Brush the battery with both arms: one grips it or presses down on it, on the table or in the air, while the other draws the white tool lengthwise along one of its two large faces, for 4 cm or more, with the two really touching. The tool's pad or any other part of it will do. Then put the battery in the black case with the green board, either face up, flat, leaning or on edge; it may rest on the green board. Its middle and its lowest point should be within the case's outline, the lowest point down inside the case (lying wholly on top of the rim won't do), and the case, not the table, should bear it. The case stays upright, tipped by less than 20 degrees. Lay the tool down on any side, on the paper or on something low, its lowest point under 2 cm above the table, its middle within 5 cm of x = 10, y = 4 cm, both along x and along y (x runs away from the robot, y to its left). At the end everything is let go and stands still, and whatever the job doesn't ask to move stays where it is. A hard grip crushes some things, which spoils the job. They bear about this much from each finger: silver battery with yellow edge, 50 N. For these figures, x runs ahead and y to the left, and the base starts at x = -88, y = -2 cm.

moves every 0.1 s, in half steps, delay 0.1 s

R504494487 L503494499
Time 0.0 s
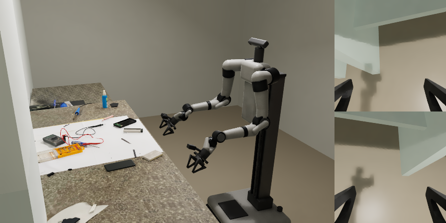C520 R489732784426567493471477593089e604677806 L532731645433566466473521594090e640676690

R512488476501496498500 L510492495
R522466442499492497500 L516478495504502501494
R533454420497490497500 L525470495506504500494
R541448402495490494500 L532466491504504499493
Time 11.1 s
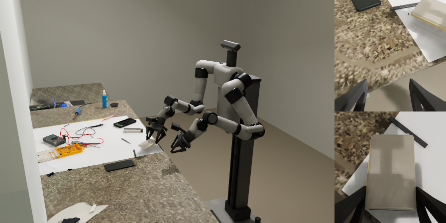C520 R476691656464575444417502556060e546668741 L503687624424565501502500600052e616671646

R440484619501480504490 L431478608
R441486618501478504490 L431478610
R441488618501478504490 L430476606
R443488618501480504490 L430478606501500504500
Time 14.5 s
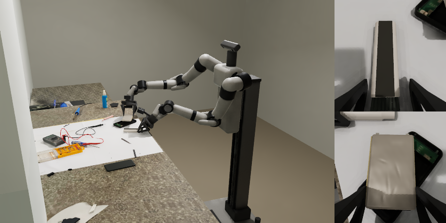C520 R435689748498574433400500503060e527640793 L454697709424564502503500600052e570673697

L499510497501500503491e506502514
L501508498500500500491e506502514
L503504499503498499482
L501500498500498500482
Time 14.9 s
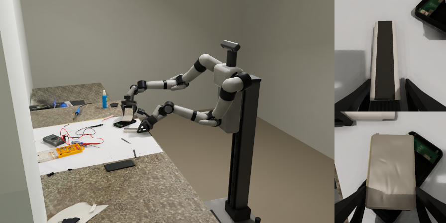C520 R435689748498574433400500503060e527640793 L454698709423563503503500600040e571673698

L501500496500498500482
L501502496500500500486
L501502498500500500491
L501502498500500500491
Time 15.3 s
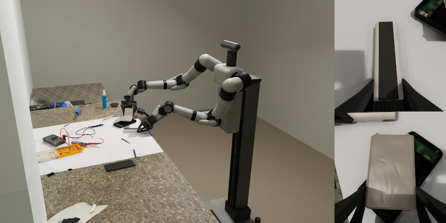C520 R435689748498574433400500503060e527640793 L453698709423563503503499600032e571673699

L501486498500500500491
L501472498
L498434499
L497404501
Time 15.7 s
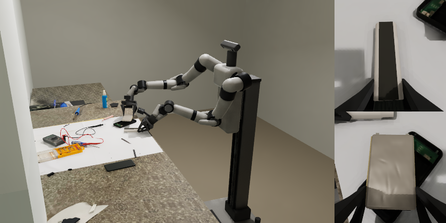C520 R435689748498574433400500503060e527640793 L455697708424565502502499600032e570672698

L492376518499512502490e462472501
L493370529498524499490e449462484
L501412544498540493490
L505446552494550492490
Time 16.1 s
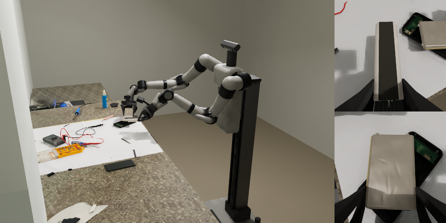C520 R435689748498574433400500503060e527640793 L455678712427568511513499599032e564668696

L510482556490554486490
L510496556488554486490
L496498560488548490490
L483500562489542494490
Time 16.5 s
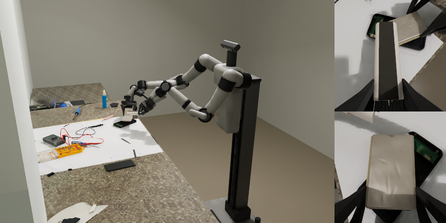C520 R435689748498574433400500503060e527640793 L456674723441575531547500588032e555659684

L476502551492526498490
L473498533498510499490
L483494520
L493488510
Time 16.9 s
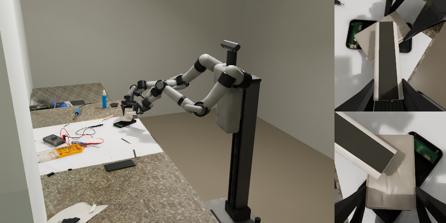C520 R435689748498574433400500503060e527640793 L453677731449578536560502580032e549651682

L497490503e494490492
L497490503
L496490501
hold
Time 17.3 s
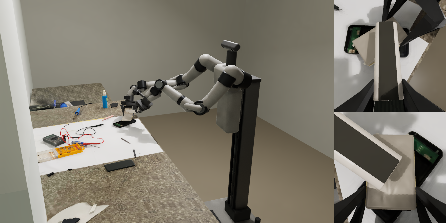C520 R435689748498574433400500503060e527640793 L453675733449577537560502580032e548650682

hold
hold
hold
hold
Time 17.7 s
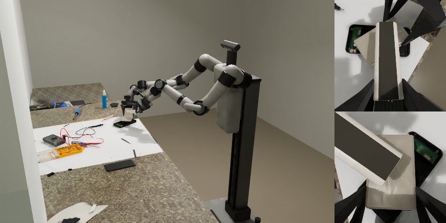C520 R435689748498574433400500503060e527640793 L452675732449577537560502580032e548650682

hold
hold
hold
L497510497498506499490
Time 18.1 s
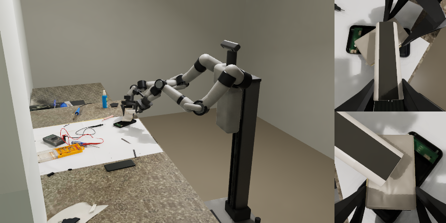C520 R435689748498574433400500503060e527640793 L452675732448577537560502580032e548649681

L491522495499512497490
L495534496499508496490
L501538504
L504532508
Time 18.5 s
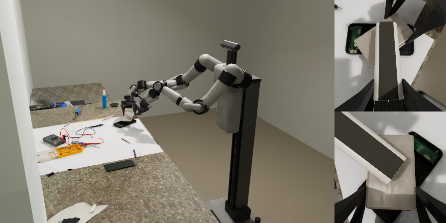C520 R435689748498574433400500503060e527640793 L450679731450578538563503577032e548648679

L505532504
L503520497
L502514486497500495490
L502508475495500494490
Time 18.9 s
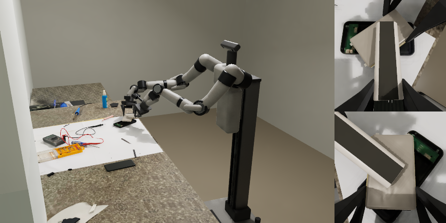C520 R435690748498574433400500503060e527640793 L450682732451578539564502577032e548649679

L501512463494500492490
L503510457494500492490
L502510454495498490490
L503512451495498490490
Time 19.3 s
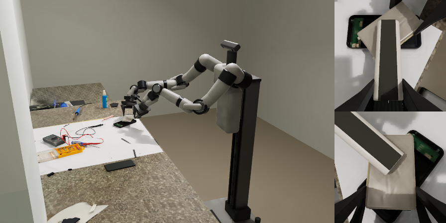C520 R435690749498575433400500503060e527640793 L450682726453580537565503576032e547647677

L502512453495498490490
L504512461496498492490
L504512468496498492490
L505510483498500493490e498486487
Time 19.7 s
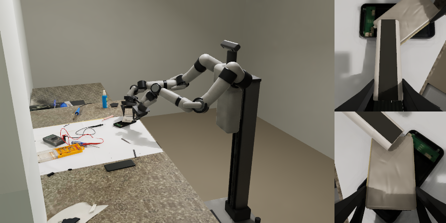C520 R435690749498575433400500503060e527640793 L449682719456583534565503576032e546644673

L506510489
L503508490
L504508495
L504508495
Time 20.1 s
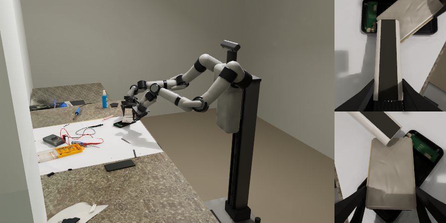C520 R435690749498575433400500503060e527640793 L450683717457584534564502576032e546642672

L503508497
L501506496
L501504496
L501504496
L501504498
L501504498
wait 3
L500482500
L500466500
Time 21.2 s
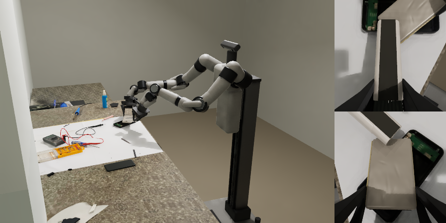C520 R435690749498574433400500503060e527641793 L450683717458584534564502577032e546642671

R500500500500506500490 L492456466503484505490
R500500500500512500490 L480452437508472509490
R500500500504526501490 L468470396508456513490
R501502504506536500490e526508538 L470498377508448513490
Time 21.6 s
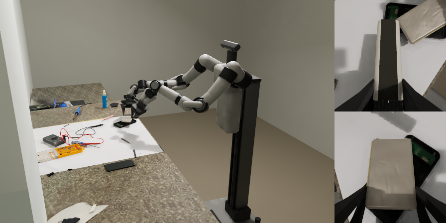C520 R434688747494574433400500509060e528641794 L447675707450582529552502585032e547644670

R505504504507542498490e527510534 L471516373508446513490
R506508506507544498490 L470512377508446515490
R506506500505544497490 L465506386507448519490
R505506504507546498490 L463508384504448520490
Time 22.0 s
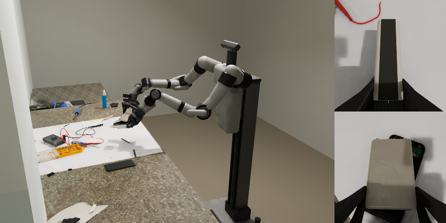C520 R434686747475575439408500538060e532644799 L441679678436576509515501599032e550652673

R504510501505544497490 L472540409502460515490
R506514489503538499490 L481572440501470509490e501508517
R505526491503522499490 L493572477503486503490
R504534493500508500490 L496546501
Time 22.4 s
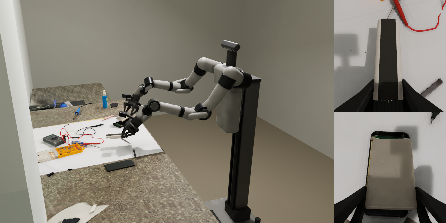C520 R434687748460578451423500563060e535650797 L436688660430570490488502599032e550655677

R502526501 L492510506
R502514501 L492494504
R499506502 L494490505
R497504503 L494490505
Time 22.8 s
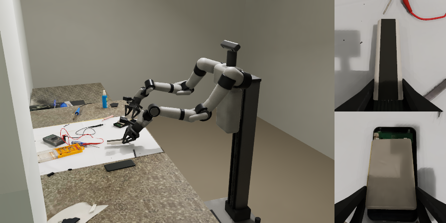C520 R436691746461578451424502564060e536652795 L437694660430571490487501599032e551656678

R499504504 L494490505
R497504503 L494490505
R499504502 L494490505
L497494503
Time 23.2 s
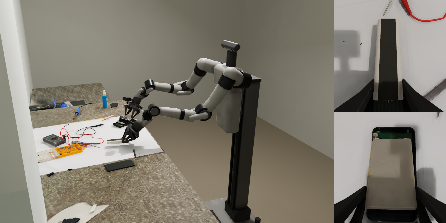C520 R435691746460578451424501565060e536652795 L436693660429570490487501599032e551655678

L497496501
R501504503
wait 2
R501504503 L501506503
R503506505 L502512501
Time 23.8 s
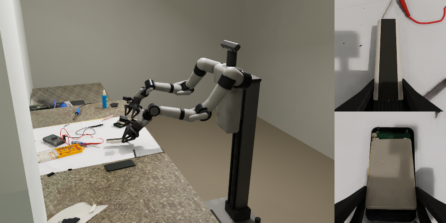C520 R435691747460578452424501565060e536653795 L436692660429570491487500599032e551655678

R504512508 L500518500
R505514510499502502490 L502524501501498498490
R503512509 L504528499
R505512504 L503524499
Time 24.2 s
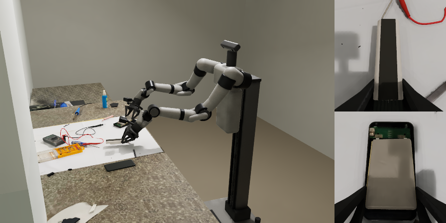C520 R436693748459577452425501566060e537654796 L435694660428569491487500599032e551655678

R503506499 L503518499
R502504501 L503514497
L503508497
L503504497
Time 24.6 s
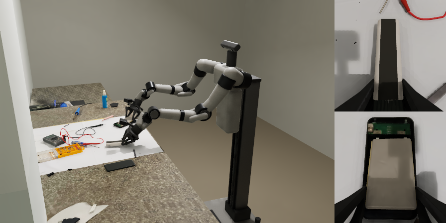C520 R436694748458577452425501566060e538655796 L435697661428569492487499599032e551656678

L503504497
L503504497
L503504497
L501504498
L501504498
hold
L499496496
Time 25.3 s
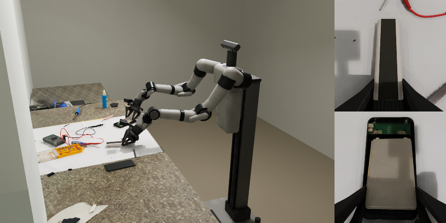C520 R436695748458577452425501566060e538655796 L435698661429569491487499599032e551656678

L501498496
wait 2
R500500500500500500517 L500502500499500497517
R501500498500500500517 L500502500498500499517
R500500500500500500513 L500500500500500500514
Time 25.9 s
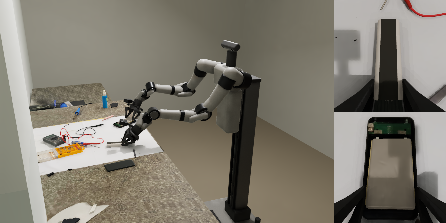C520 R436695748458577452424501566068e538655796 L436698660429570491487500599040e551656678

hold
hold
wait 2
R500486500 L499484502
R500470500 L499468502
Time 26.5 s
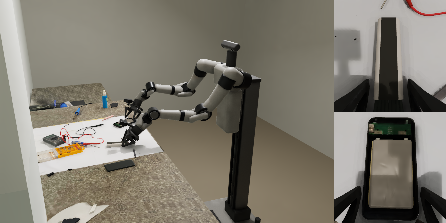C520 R436694748458577451424500565075e538655796 L436698660429570491487500599048e551656678

R506438508 L510438501
R514416517 L522418503
R516426522 L527434508
R519456521 L532470506
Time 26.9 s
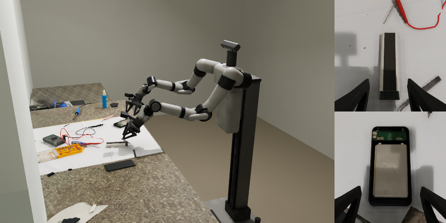C520 R437683751457577452425499566075e538652799 L438684660428569490486500599048e552657678

R517488512 L527508502
R513506504 L515516500
R507506498 L504506501
R506502495 L501504503
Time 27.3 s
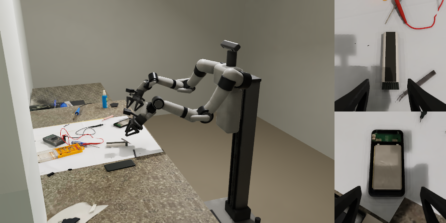C520 R439679753456576453425498566075e539651802 L441682660428569490486500599048e554659678

R505500497 L501504503
L501502503
hold
hold
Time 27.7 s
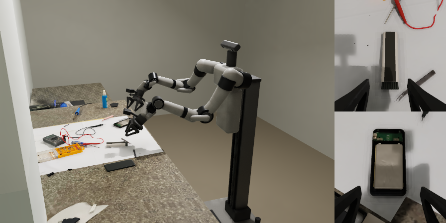C520 R439679753457577452425499566075e539651802 L441682661428569490486500599048e554659678

hold
hold
hold
hold
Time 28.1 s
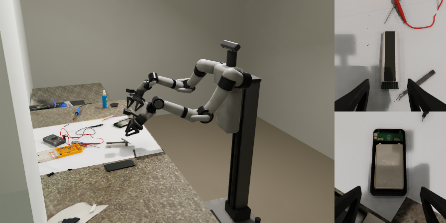C520 R439679753457577452425499566075e539651802 L441682661428569490486500599048e554659678

hold
hold
hold
hold
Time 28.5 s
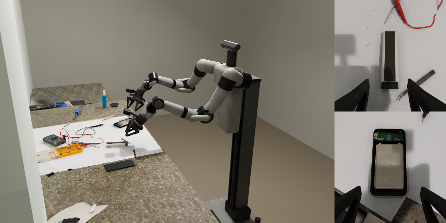C520 R439679753457577452425499566075e539651802 L441682661428569490486500599048e554659678

hold
hold
hold
hold
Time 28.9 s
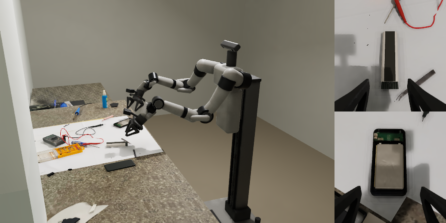C520 R439679753457577452425499566075e539651802 L441682661428569490486500599048e554659678

done
